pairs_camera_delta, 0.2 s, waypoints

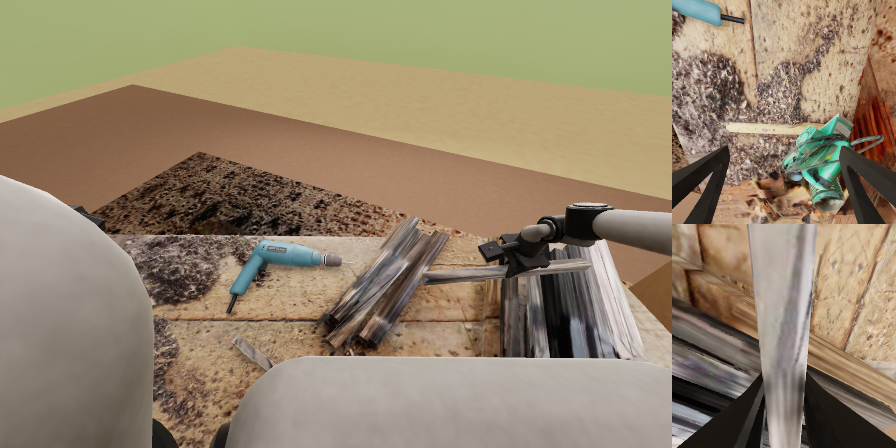R 458 125 679, -1 72 69, -11 -69 72, 26. L -411 70 379, -1 71 71, -2 71 -71, 89. Base. Camera 665, 0 -71 -70

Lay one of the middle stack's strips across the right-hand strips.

R: position x=+110 y=+21 z=-21 rotation rx=+0.5 ry=+15.9 rz=+14.5 grip=-26 | L: rotation rx=-0.3 ry=-0.3 rz=-0.4 | base forward=+0 left=+0 turn_left=-0.1
